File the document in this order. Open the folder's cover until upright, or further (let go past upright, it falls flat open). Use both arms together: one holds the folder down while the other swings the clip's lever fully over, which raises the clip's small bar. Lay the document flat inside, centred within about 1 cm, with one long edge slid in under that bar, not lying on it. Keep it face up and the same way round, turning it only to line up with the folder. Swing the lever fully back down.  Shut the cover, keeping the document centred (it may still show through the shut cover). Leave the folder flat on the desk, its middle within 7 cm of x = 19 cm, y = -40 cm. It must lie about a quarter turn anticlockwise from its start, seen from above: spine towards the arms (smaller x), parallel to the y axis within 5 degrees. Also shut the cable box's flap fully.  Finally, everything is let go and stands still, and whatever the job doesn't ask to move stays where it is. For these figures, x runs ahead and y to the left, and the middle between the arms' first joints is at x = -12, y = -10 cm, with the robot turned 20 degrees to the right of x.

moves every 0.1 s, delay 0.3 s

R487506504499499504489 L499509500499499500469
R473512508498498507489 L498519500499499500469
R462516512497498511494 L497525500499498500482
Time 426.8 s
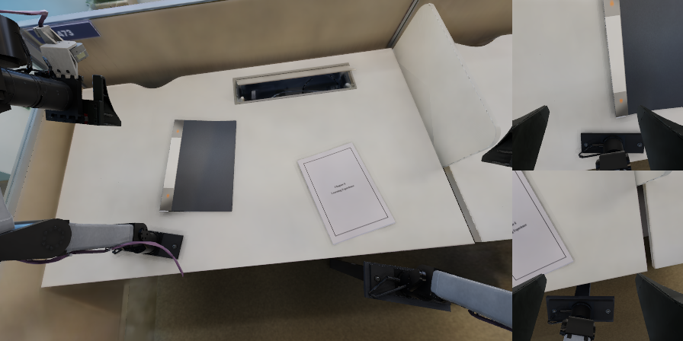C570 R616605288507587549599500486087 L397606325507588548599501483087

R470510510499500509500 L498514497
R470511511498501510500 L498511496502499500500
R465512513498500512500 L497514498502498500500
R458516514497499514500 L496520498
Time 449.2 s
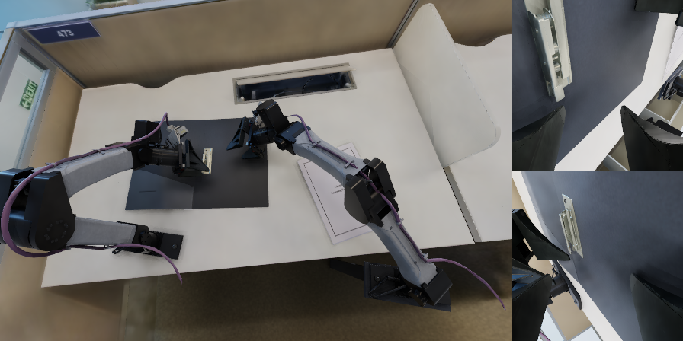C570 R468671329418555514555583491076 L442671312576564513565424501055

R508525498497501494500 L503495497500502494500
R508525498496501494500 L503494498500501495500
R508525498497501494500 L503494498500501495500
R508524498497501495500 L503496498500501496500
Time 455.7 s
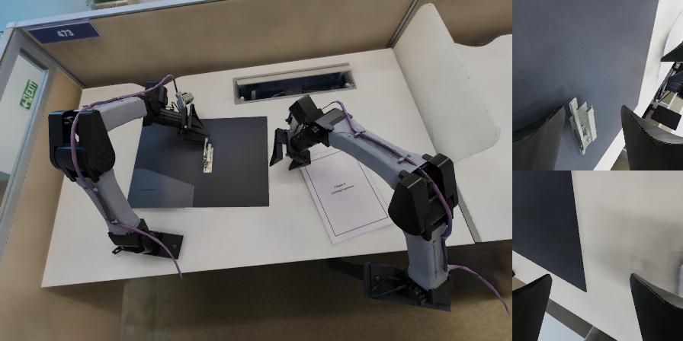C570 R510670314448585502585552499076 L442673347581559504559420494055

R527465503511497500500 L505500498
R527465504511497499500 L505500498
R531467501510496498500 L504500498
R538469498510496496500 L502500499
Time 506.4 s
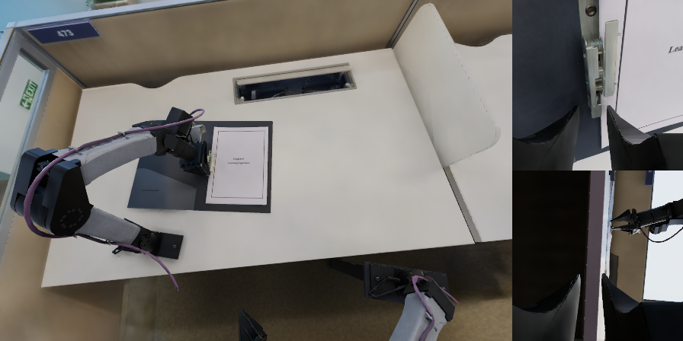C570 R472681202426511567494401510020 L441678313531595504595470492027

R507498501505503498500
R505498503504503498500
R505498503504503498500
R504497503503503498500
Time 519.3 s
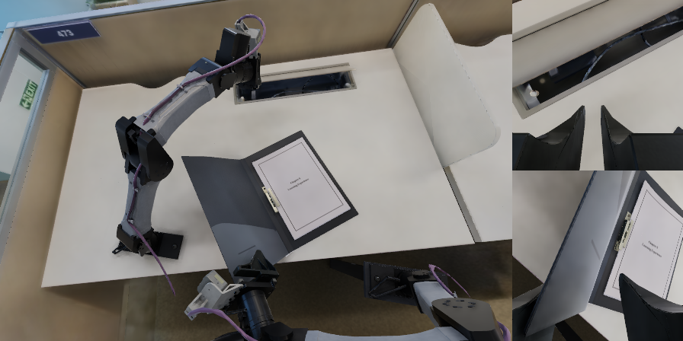C570 R486641242466559573556451566054 L491646387541560569590486459015

R509477511487510508500 L475503532509508508500
R504478509490509509500 L479505526507507506500
R508478510487510509500 L487507516504506504500
R514477512484512507500 L497507506501505503500
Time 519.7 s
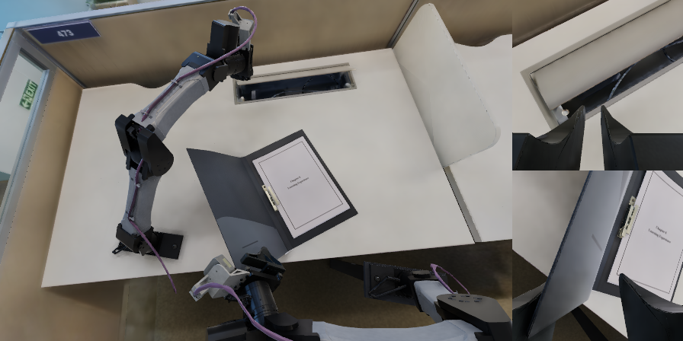C570 R489639244471567569563460566054 L484644396539556573590495456015

R518475516481515507500 L501507502500505501500
R518476517480517508500 L502508501500505501500
R519478515481516507500 L502510500499504501500
R519480513483514506500 L502510500499504501500
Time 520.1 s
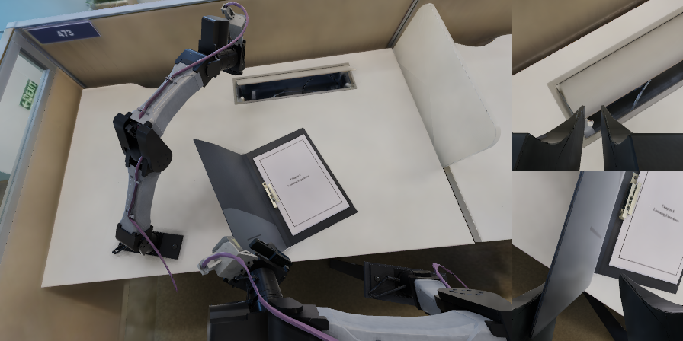C570 R494636248478576561571469564054 L479643401538554575590500456015

R516482511486512505500 L501511499498503500500
R513484510489510505500 L501510500498503500500
R511485508492508504500 L501509499
R510486508494506503500 L500508499
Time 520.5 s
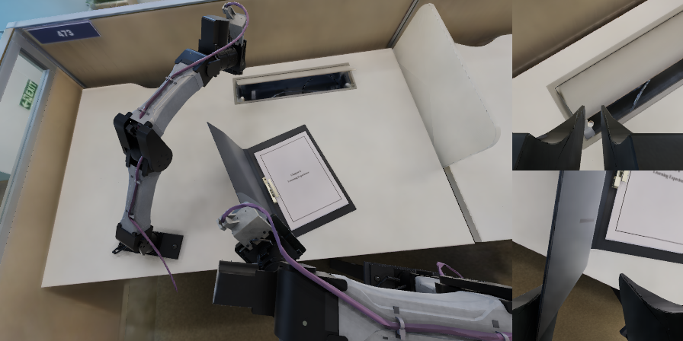C570 R501633253487586549581480556054 L480643401540554574588500453015

R509486508495505503500 L499505499
R507487508496505503500 L498501500
R507487508497505503500 L498501500
R507487508497505502500
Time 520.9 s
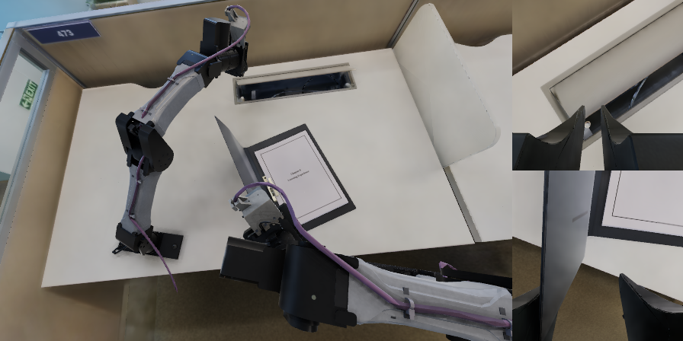C570 R505632254490590543584485552054 L481645400542555573587499451015

R508488508497504502500
R504489506498503503500
R502492504499502502500
R501491503
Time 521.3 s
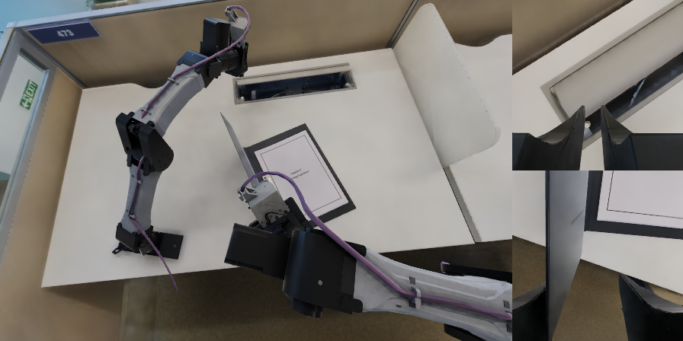C570 R507630256492591540586486549054 L481645400542555573587499451015

R501491503
R500492503
R501492503
R501494503
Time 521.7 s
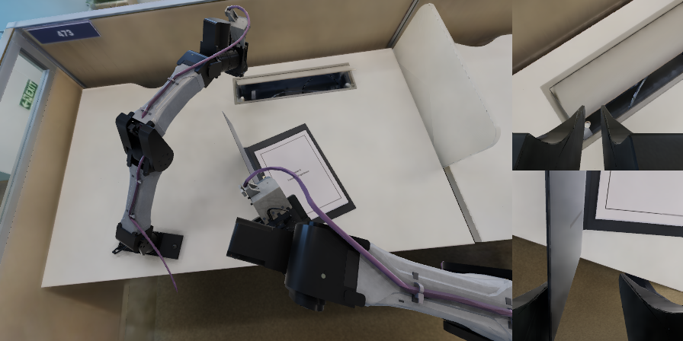C570 R508630256492592539586487548054 L481645400541555573587499451015

R500496502
R500498501
hold
hold
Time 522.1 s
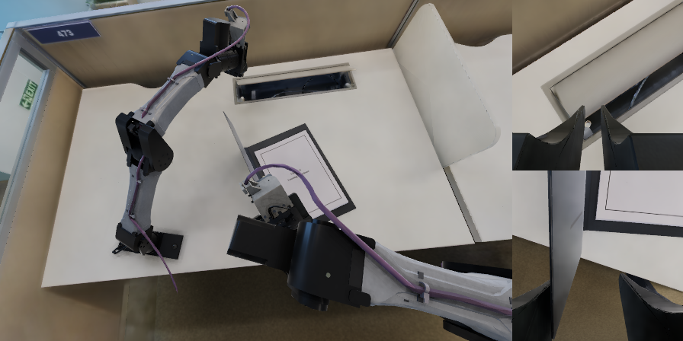C570 R508629257492592539587488548054 L481645400541555573587499451015

hold
R497500502499502501460 L500515502498499501485
R494500503499503502460 L500530504496499502485
R493501504499503501464 L500535505496499503500
